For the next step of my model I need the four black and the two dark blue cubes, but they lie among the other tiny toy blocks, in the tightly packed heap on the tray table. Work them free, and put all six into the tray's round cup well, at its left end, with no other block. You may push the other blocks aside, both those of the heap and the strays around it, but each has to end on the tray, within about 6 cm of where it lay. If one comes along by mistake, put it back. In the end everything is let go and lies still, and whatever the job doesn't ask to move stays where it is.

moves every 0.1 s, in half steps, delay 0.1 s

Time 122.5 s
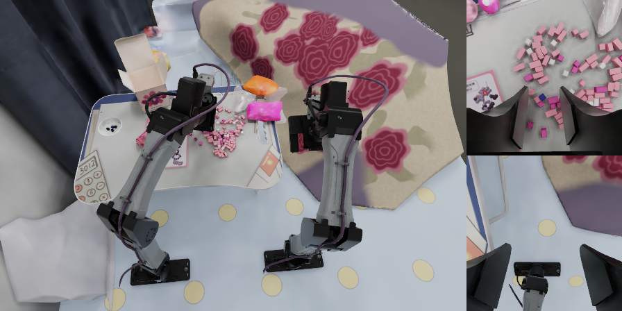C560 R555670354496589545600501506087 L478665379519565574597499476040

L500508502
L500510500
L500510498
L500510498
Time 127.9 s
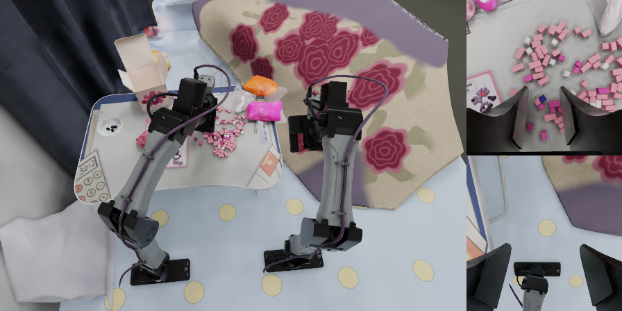C560 R555670354496589545600501506087 L478667379518566573597500476040

L498494496
L498494498
L500494498
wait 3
L499500494496500502478
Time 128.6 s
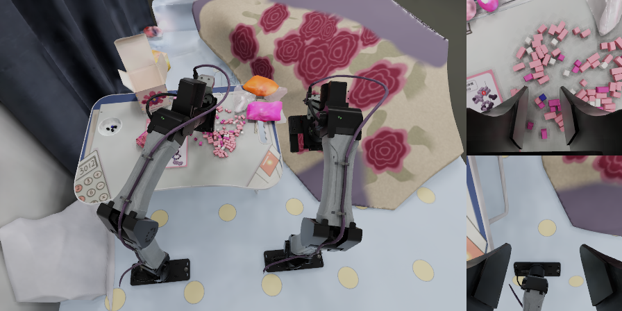C560 R555670354496589545600501506087 L478667378518566573597499476040

L497502488494500501478
L497508488492500503487
L498514486492500503500
L495520487489500505500
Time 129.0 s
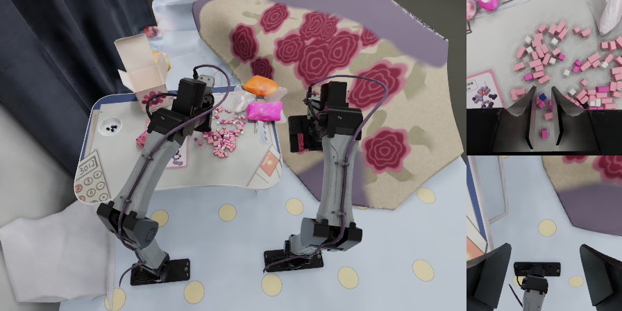C560 R555670354496589545600501506087 L478667378518566573597500476019

L495524489489500505500
L493530489487500505500
L495530487487500505500
L495536487487500505500
L496540485485500506500
L495534487487500505500
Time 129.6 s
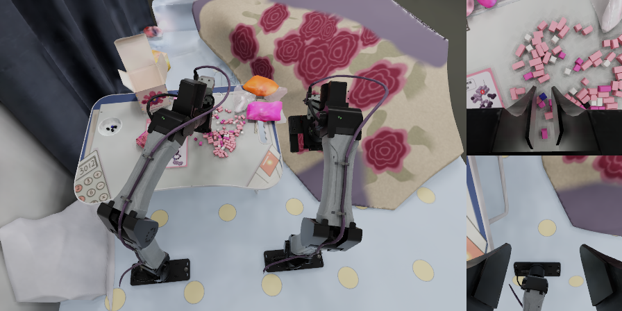C560 R555670354496589545600501506087 L477669378518567572597500476019

L495522487489500505500
L495522489490500503500
L497520490490500503500
L497520490490500503500
L497520490492500503500
L497520490492500503500
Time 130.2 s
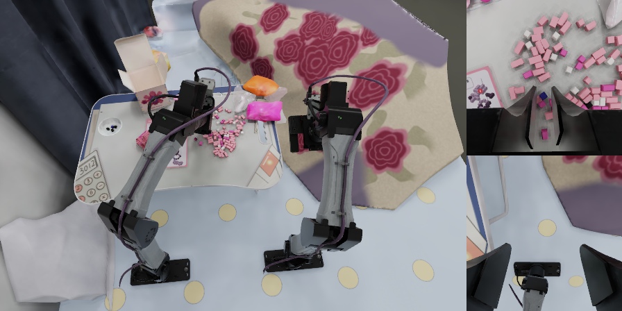C560 R555670354496589545600501506087 L477670377517569570597500476019

L499518492494500503500
L499512494494500503500
L498508498
L498506500
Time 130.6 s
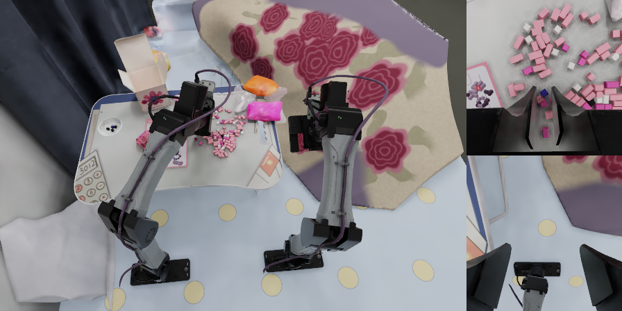C560 R555670354496589545600501506087 L477671376517571569597501476019

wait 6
L501500506502500498500
L503498510
L503498510
L505498509
L505498509
L503498508
L505498509
L505498509
L503498506
L503498506
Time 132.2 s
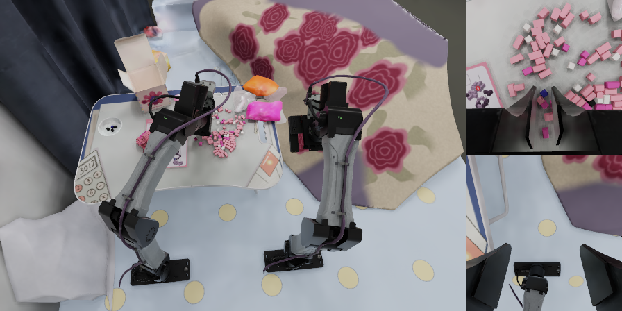C560 R555670354496589545600501506087 L477672376516571568597501476019

L504498504
L504498504
L502498504
L502500504
L502498504
L502498504
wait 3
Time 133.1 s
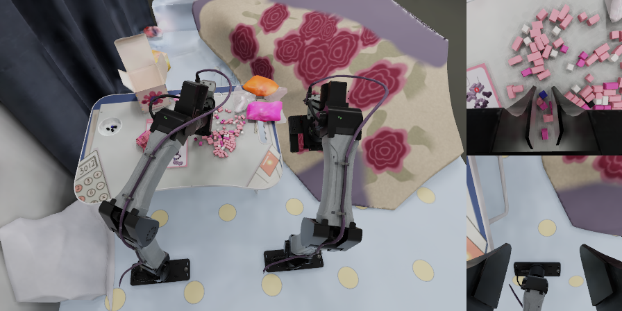C560 R555670354496589545600501506087 L477672377517571568597500475019

hold
hold
L498500502502500500489
L500500502502500500489
L498500500502500500494
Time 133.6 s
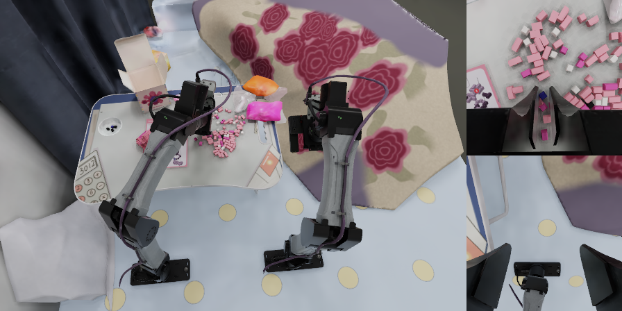C560 R555670354496589545600501506087 L477671377517570569597500475012

hold
L498504498
L496502496
L498490496502500500500
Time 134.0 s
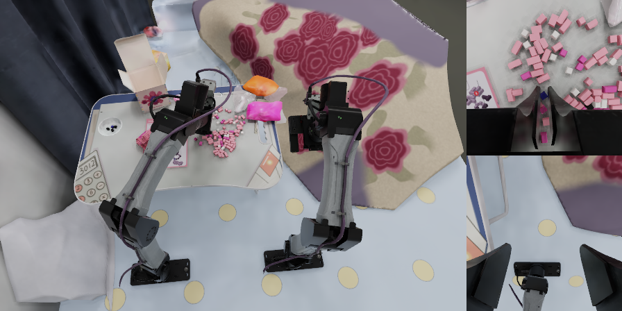C560 R555670354496589545600501506087 L478671378518570570597500475009

L498478498504500498500
L498462500508500497500
L500446502513500495500
L502428504517500492500
L502418504521500492500
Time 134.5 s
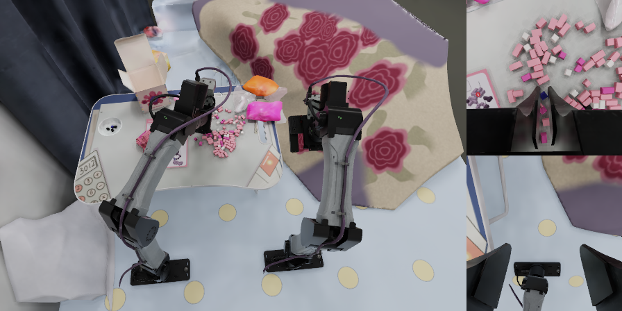C560 R555670354496589545600501506087 L478669378518568571597499476009

L486422501519496494500
L472426499519494496500
L462432498517492496500
L458434494516492498500
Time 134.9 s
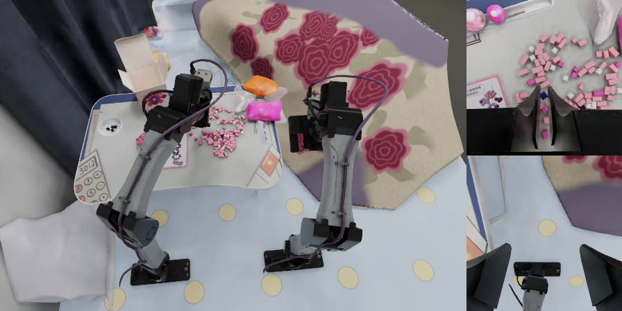C560 R555670354496589545600501506087 L476662381519562576597498478009

L469440489514496498500
L482442484514498499500
L490446483514500499500
L492448483512500499500
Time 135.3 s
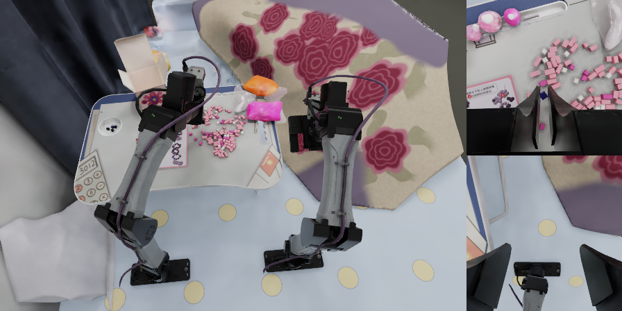C560 R555670354496589545600501506087 L473661381517561577598498480010

L494450483512500499500
L494450483512500499500
L494458483510500499500
L493474487506500501500
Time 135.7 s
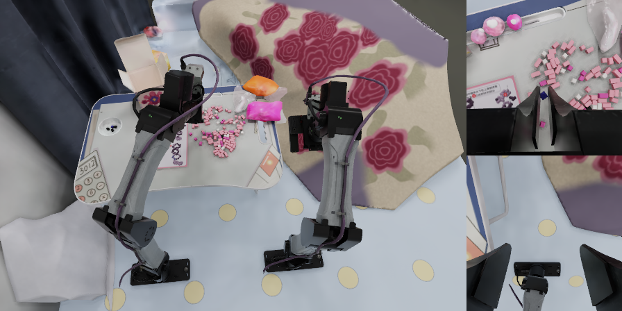C560 R555670354496589545600501506087 L473656381518558580598498480010

L495494493
L498510500
L500516502
L502514502
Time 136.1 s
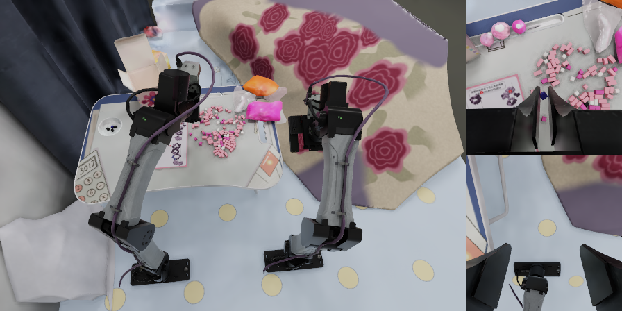C560 R555670354496589545600501506087 L472652379518555582598498480010

L502512504
L502510504
L502510504
L504510504
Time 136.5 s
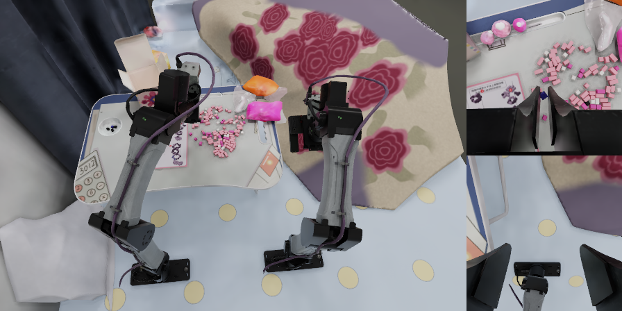C560 R555670354496589545600501506087 L471653379517556581598499480010

L504508504
L501508506
L487502505500496500500
L475494505502494500500
L447482502506488501500
L419470501510482501500
L382462497512474501500
L360452489514470499500
L347454482514468499500
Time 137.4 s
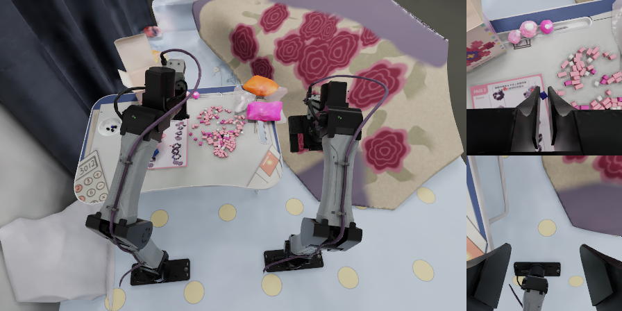C560 R555670354496589545600501506087 L458652382507555583600500491010

L347464478510470499500
L355484479506472499500
L363500483502474498500
L369516484498476498500
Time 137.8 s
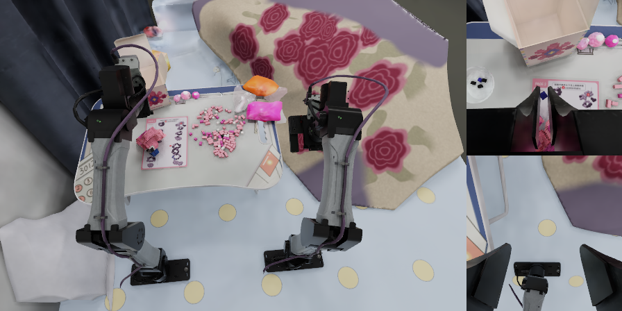C560 R555670354496589545600501506087 L429648380487552584599501515010

L373522488496478496500
L380544493490480495500
L385566502487482493500
L410594511479488490500
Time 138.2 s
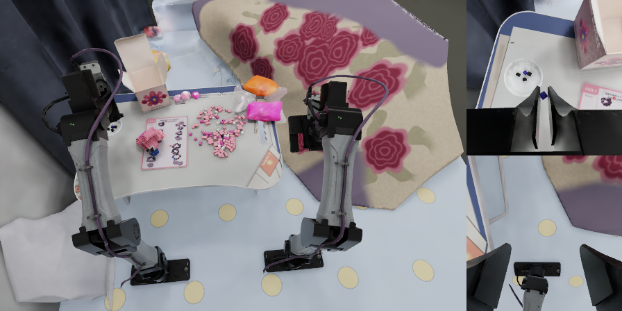C560 R555670354496589545600501506087 L405651377472555579595501533010

L432610517475492487500
L462600518479500486500
L480588516483502488500
L493566513489504489500
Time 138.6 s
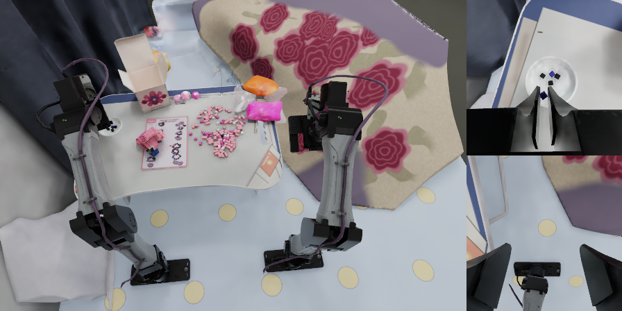C560 R555670354496589545600501506087 L393667377469567567592502540010

L499550514493504491500
L501532514497504494500
L501522512498504496500
L501516510500504496500
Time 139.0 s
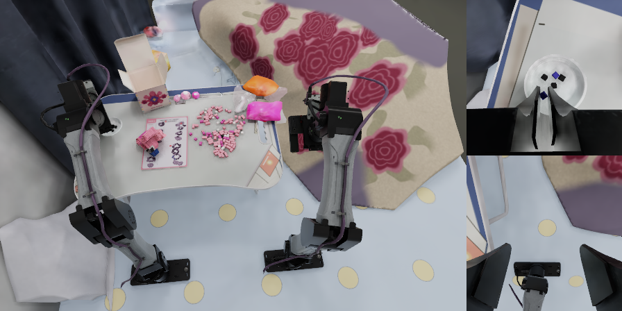C560 R555670354496589545600501506087 L393673378471572564592502540010

L501514510502504496500
L503514510502504496507
L503512510502504496507
L501506508502504496506
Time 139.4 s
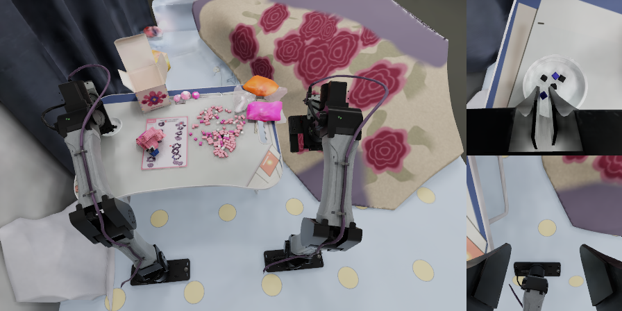C560 R555670354496589545600501506087 L393674378472572563592501539013

L499502508
L499502506
L500504504
L502504502
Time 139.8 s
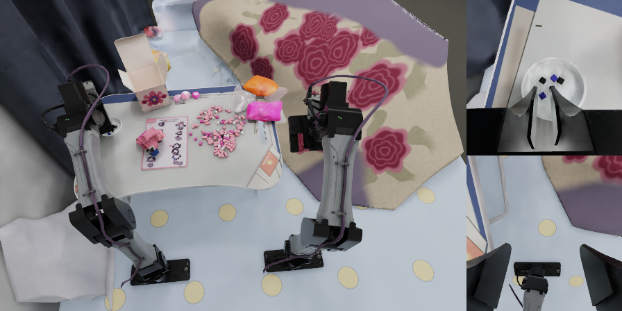C560 R555670354496589545600501506087 L393674379474571565592499538016

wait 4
L502486498504500502500
L502470496508500503500
L515440494515502508500
L525410491523504510500
L560376484531512513524
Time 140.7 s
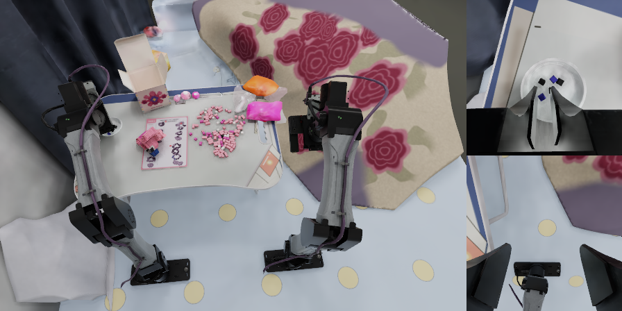C560 R555670354496589545600501506087 L393675379474571565593499538016

L591346477541520514524
L628338473543530515514
L640348469541534512500
L646378469535536508500
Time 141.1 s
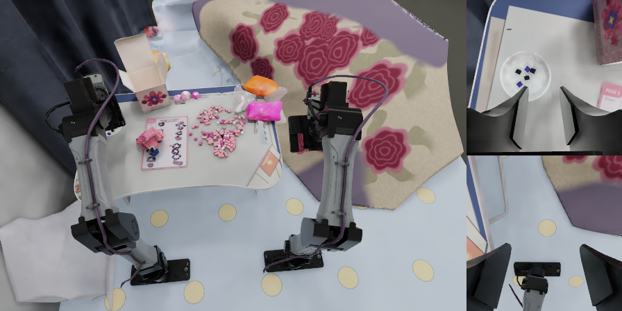C560 R555670354496589545600501506087 L407661378479562576596499527040

L648406469528538505500
L650428470522540502500
L650446470518542502500
L648462467512542501500
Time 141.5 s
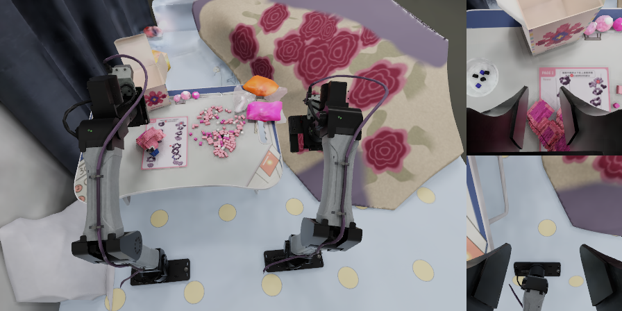C560 R555670354496589545600501506087 L432651375497553584600499504040

L648472467510542499500
L646482469506542499500
L644490469504540500500
L640504473500538500500
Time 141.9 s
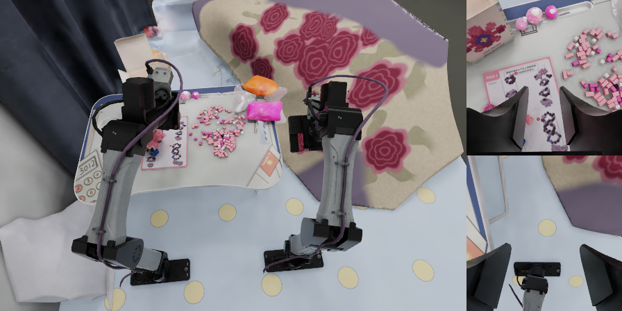C560 R555670354496589545600501506087 L458651372519553583598499478040

L639522481496538502500
L620540491491530505500
L605552497489526505500
L579550498489518505500
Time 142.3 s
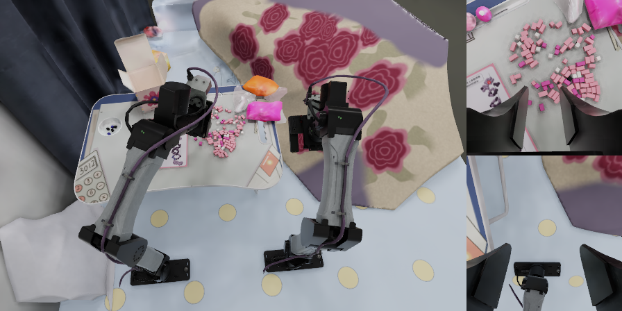C560 R555670354496589545600501506087 L480657369535558574591499458040

L557546498491512505500
L538534500493508505500
L526526499494506503500
L516510500
